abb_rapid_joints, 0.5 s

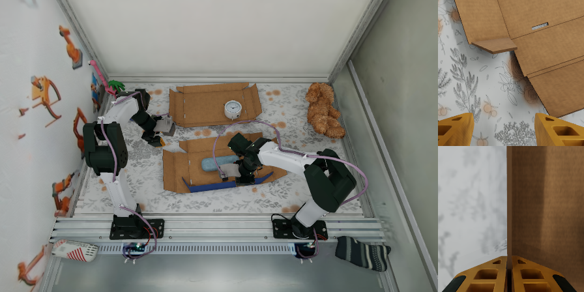R joints 45 92 55 -47 -15 -53, 175 -79 49, -11 26 -96, 99 14 -8, 2. L joints -3 115 90 -72 26 101, 352 227 84, -11 -45 -88, -98 19 2, 47. Camera -179 -1 946, 50 0 -87, 0 -100 0
T_ROB_R: MoveAbsJ [45.5,92.0,54.9,-47.0,-15.2,-52.6], vmax, fine, tool0;
T_ROB_R: g_MoveTo 2.4;
T_ROB_L: MoveAbsJ [-3.5,114.9,90.3,-72.0,25.9,100.7], vmax, fine, tool0;
T_ROB_L: g_MoveTo 47.4;

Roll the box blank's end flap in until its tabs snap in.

T_ROB_R: MoveAbsJ [45.4,92.2,54.8,-48.8,-15.2,-52.1], vmax, fine, tool0;
T_ROB_R: g_MoveTo 0.0;
T_ROB_L: MoveAbsJ [1.1,115.3,84.7,-68.8,26.8,108.8], vmax, fine, tool0;
T_ROB_L: g_MoveTo 92.4;
